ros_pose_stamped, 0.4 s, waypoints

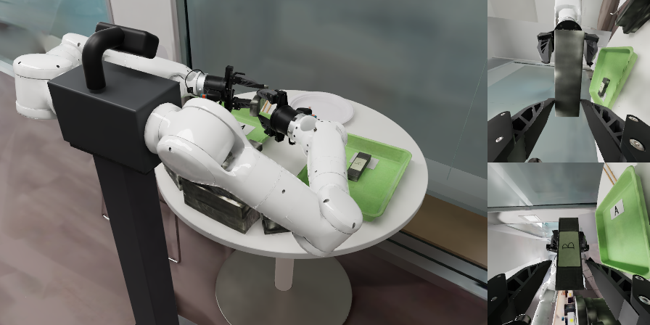R 473 -60 263, 37 93 -4, -7 -2 -100, 59. L 533 -29 257, 23 -97 0, -7 -2 -100, 41. Camera -537 -608 922, 69 41 -60, 50 -86 -1
right_pose: {position: {x: 0.4725, y: -0.0601, z: 0.2625}, orientation: {x: -0.705, y: 0.157, z: -0.108, w: 0.683}}
right_gripper: {position: 0.0588}
left_pose: {position: {x: 0.5329, y: -0.0294, z: 0.2574}, orientation: {x: -0.110, y: 0.699, z: -0.704, w: 0.057}}
left_gripper: {position: 0.0413}

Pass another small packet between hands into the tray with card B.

right_pose: {position: {x: 0.4737, y: -0.0572, z: 0.2625}, orientation: {x: -0.705, y: 0.155, z: -0.107, w: 0.684}}
right_gripper: {position: 0.0257}
left_pose: {position: {x: 0.5326, y: -0.0294, z: 0.2569}, orientation: {x: -0.110, y: 0.699, z: -0.704, w: 0.057}}
left_gripper: {position: 0.0294}
